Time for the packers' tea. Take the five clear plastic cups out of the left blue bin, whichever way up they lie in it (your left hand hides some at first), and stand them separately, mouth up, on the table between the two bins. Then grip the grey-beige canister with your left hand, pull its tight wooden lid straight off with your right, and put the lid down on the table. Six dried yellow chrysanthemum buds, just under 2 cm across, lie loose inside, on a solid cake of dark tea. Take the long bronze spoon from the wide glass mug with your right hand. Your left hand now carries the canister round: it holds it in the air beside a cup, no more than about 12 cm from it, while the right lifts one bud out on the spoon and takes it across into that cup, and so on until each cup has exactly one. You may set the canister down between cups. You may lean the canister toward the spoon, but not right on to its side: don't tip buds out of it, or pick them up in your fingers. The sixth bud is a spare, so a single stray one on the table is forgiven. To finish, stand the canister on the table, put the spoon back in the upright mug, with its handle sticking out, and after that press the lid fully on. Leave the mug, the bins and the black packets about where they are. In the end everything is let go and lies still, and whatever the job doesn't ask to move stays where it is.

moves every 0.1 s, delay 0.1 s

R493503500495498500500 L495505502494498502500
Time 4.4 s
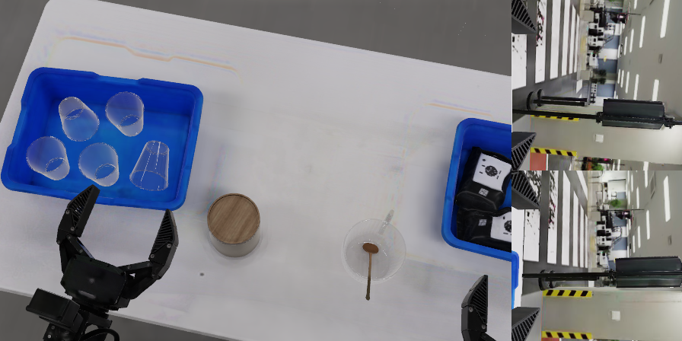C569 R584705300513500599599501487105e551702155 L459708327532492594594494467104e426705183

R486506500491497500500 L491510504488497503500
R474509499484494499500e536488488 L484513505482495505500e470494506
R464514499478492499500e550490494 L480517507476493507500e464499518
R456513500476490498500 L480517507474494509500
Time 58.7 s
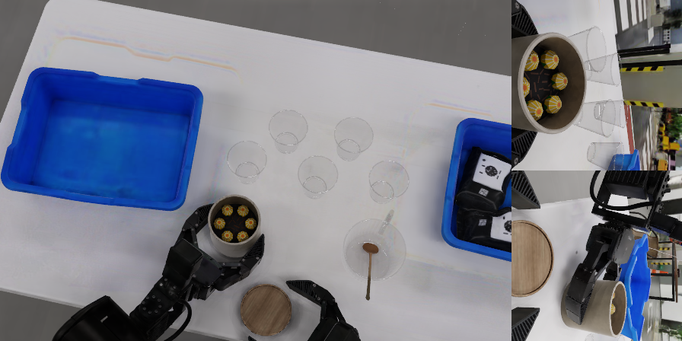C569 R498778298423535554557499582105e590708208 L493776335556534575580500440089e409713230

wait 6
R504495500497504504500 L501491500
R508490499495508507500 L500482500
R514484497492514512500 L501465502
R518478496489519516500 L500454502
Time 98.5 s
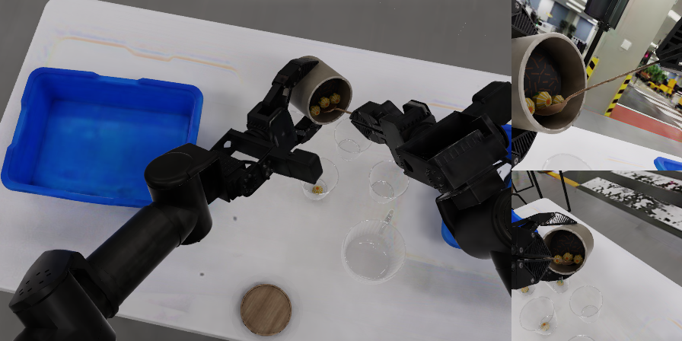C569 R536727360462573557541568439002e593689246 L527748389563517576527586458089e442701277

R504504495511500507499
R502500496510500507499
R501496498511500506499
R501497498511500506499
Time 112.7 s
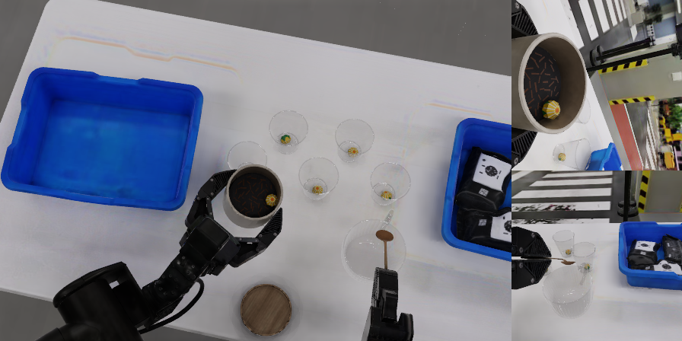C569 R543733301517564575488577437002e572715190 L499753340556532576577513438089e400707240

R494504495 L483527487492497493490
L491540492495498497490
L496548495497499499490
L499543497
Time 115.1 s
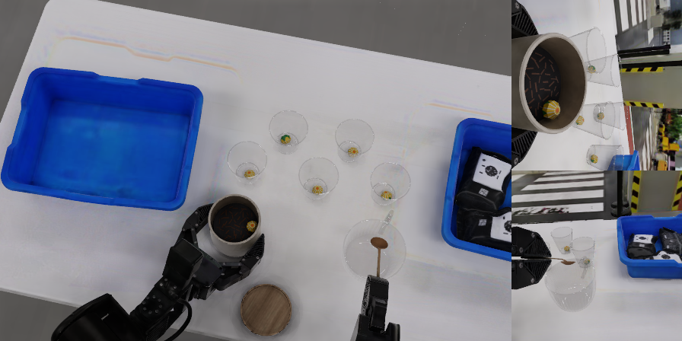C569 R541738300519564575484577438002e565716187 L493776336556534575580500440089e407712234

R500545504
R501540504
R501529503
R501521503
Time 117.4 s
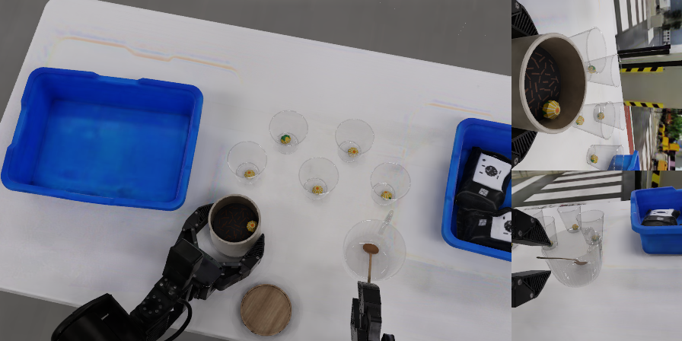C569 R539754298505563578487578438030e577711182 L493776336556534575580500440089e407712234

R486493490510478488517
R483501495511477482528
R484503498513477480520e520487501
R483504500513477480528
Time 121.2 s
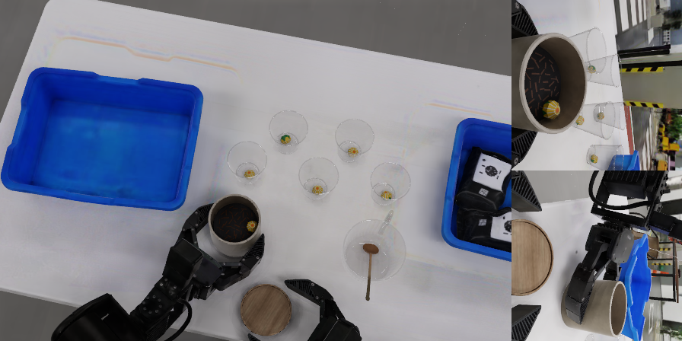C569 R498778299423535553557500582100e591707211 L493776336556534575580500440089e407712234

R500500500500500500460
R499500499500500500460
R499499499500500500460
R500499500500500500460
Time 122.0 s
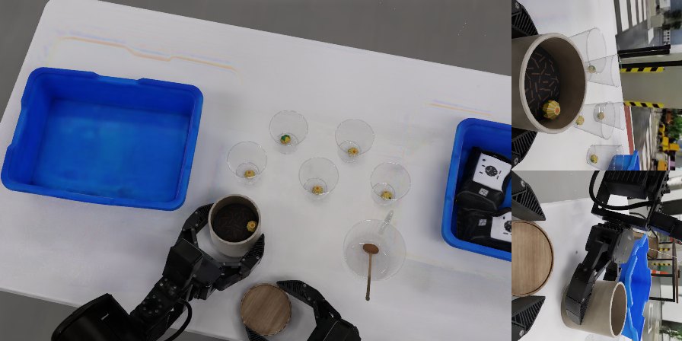C569 R498778299423535553557500582086e591707211 L493776336556534575580500440089e407712234

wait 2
R500490500
R500480500
R500463501
R500452503
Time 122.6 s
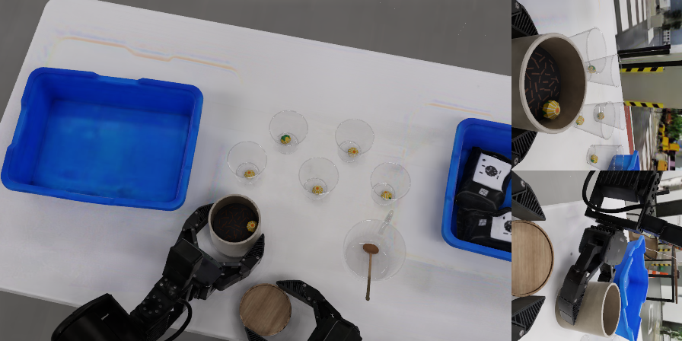C569 R498773298423535553557501582086e594706210 L493776336556534575580500440089e407712234

R496451513
R493458522
R489467537
R487475548e483509527
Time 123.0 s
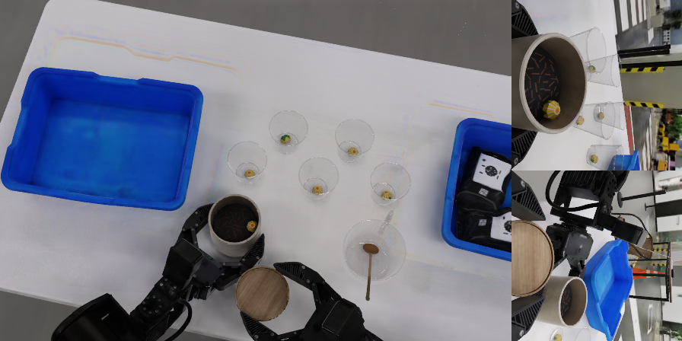C569 R496757304423535553556501583086e598701213 L493776336556534575580500440089e407712234

R483480555e475512533
R483483559
R486490552
R488495544
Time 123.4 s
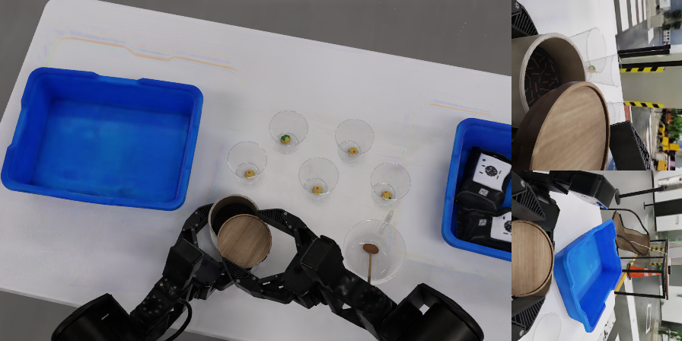C569 R488750324422535553556500583086e590705224 L493776336556534575580500440089e407712234

R495507524
R498512509
R501511501
R499504499
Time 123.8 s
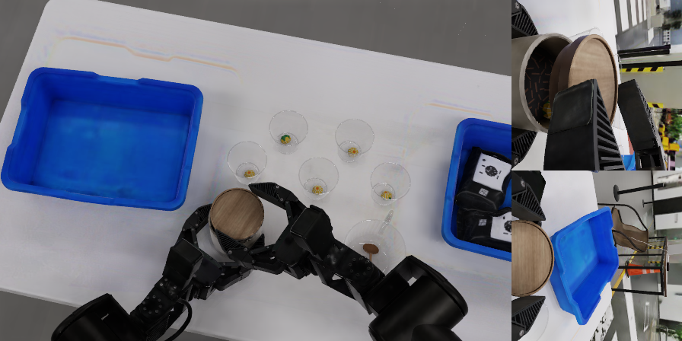C569 R486752332423535553557500582086e583706231 L493776336556534575580500440089e407712234

hold
hold
R499503501
R498506501
R498507501
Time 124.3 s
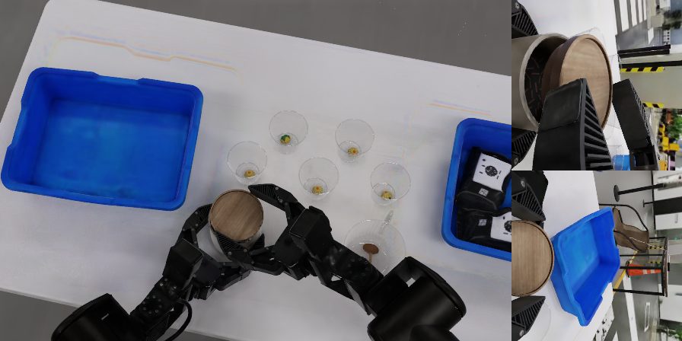C569 R486754332423534553557500582086e583706231 L493776336556534575580500440089e407712234

R499505500
R500505499
R500506499
R500507499
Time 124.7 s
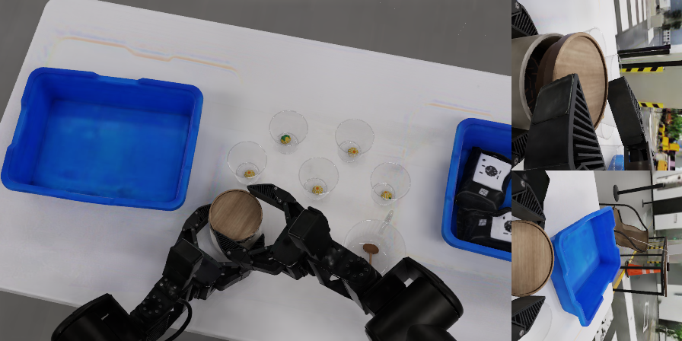C569 R485755333422534553557500582086e581706232 L493776336556534575580500440089e407712234

R501509499
R502510499
R501511499
R501512500
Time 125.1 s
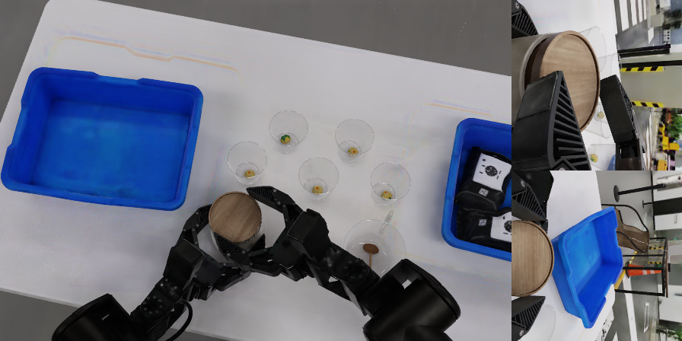C569 R485757333422534553556500583086e580707232 L493776335556534575580500440089e407712234

R501515500
R502513499
R502508498
R503508498
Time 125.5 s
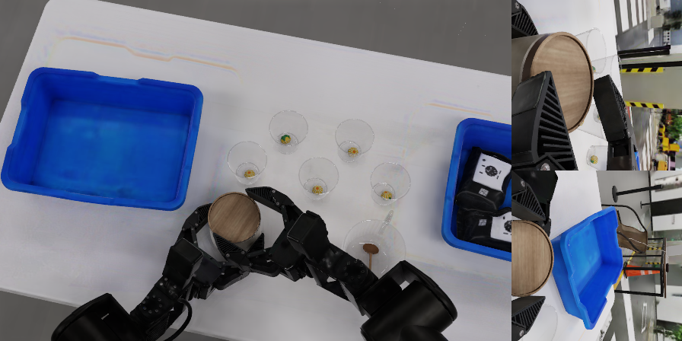C569 R485759333422533553556500583086e579708232 L493776336556534575580500440089e407712234

R502508498
R502508498
R503508498
R503508498
R502508498
R501504499
R500499500
R500500500499501499519
R501500500500500499519
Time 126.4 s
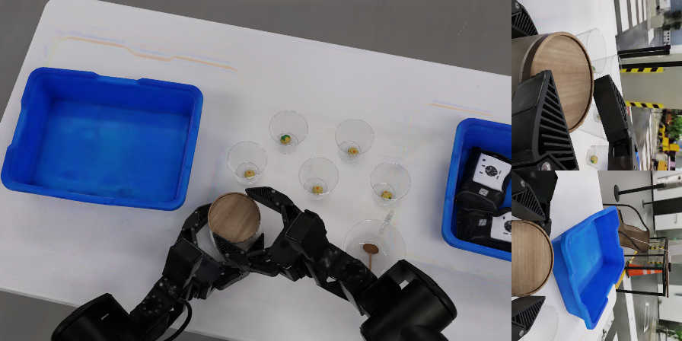C569 R485759333423534553557500582086e579707232 L493776336556534575580500440089e407712234

R500500500500500500517
R500501499500500500509
hold
hold
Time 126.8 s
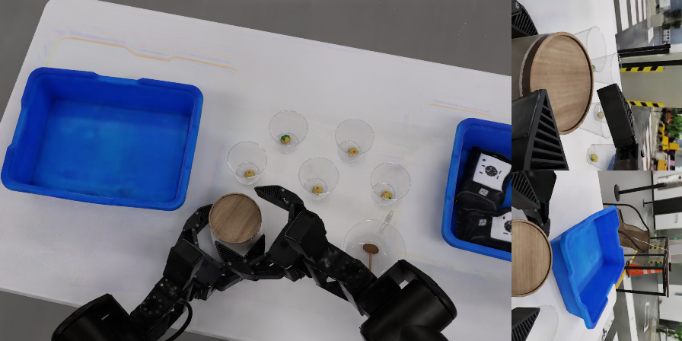C569 R485759333423534553557500582105e579707232 L493776335556534575580500440089e407712234

hold
hold
R503491498 L499500500500500500517
R506481496 L499500500500500500517
R516467489 L495497495500500500515
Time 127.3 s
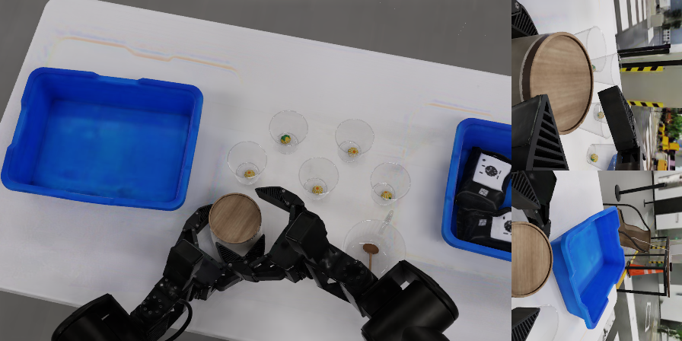C569 R485757332423535553557500582105e582707231 L493777335556534575580500440093e406712233

R524459483 L490492489500500500508
R532457479 L482483479
R533457476 L477474472
R527467481 L476464469
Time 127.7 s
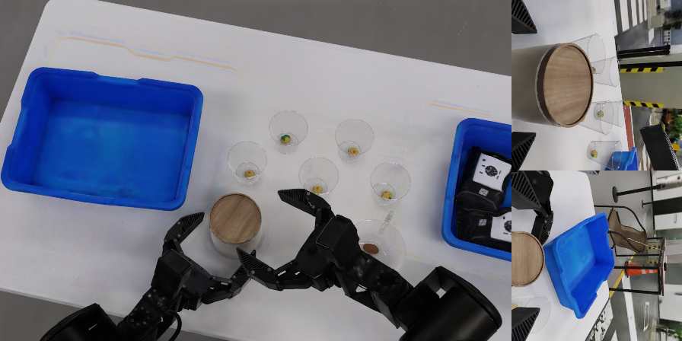C569 R495742325423534553557500582105e594701225 L488772329556535575580500440105e399707230

R519475486 L477457468
R508488492e507496490 L483462475
R503496498e500501495 L489473481
L495486491e490489494
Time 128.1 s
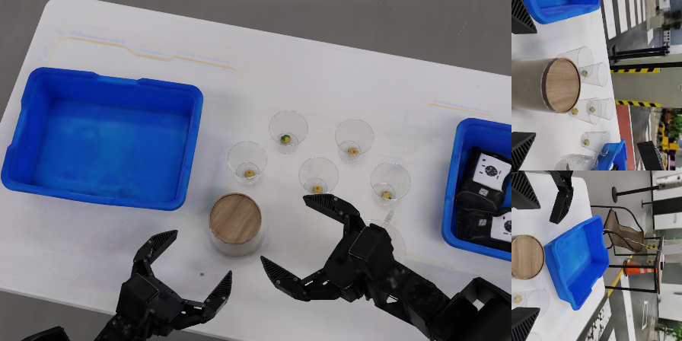C569 R502734321423534554557499582105e603696220 L480758318556535575580500440105e385696225

R499498500 L499495497e498498495
hold
hold
hold
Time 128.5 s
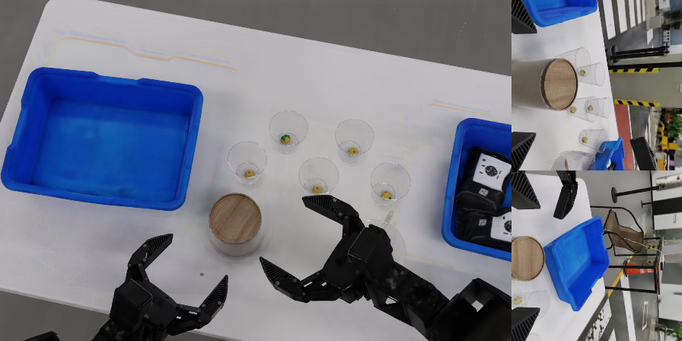C569 R502734321423534553557500582105e602697219 L479756317556535575580500440105e383693223

hold
hold
hold
hold
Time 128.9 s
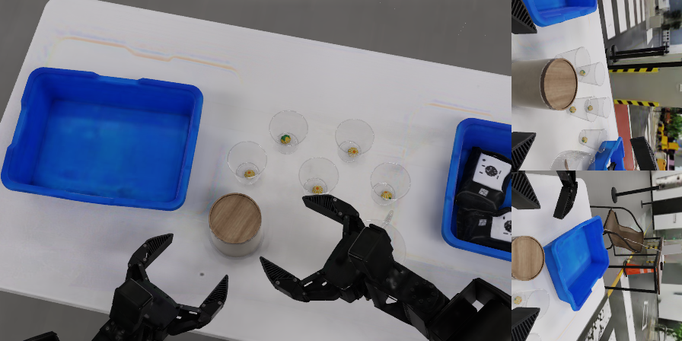C569 R502734321423534553557500582105e602697219 L479756317556534575580500440105e383693223

hold
hold
hold
hold
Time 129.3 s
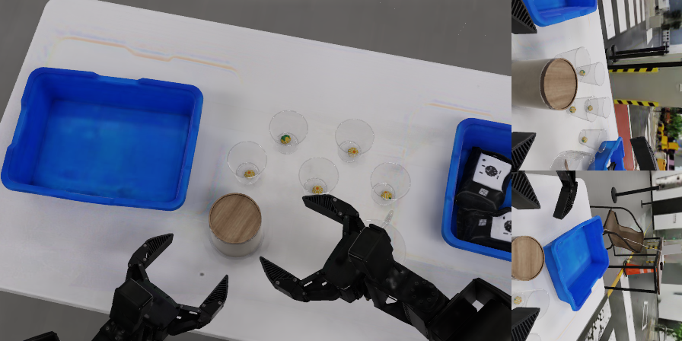C569 R502734321423534553557500582105e602697219 L479756317556534575580500440105e383693223

hold
hold
hold
hold
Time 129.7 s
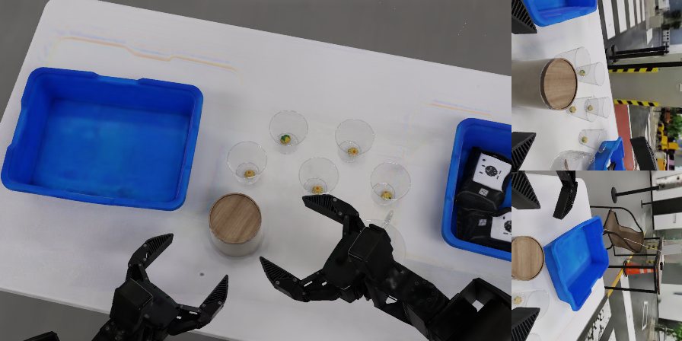C569 R502734321423534553557500582105e602697219 L479756317556534575580500440105e383693223

done
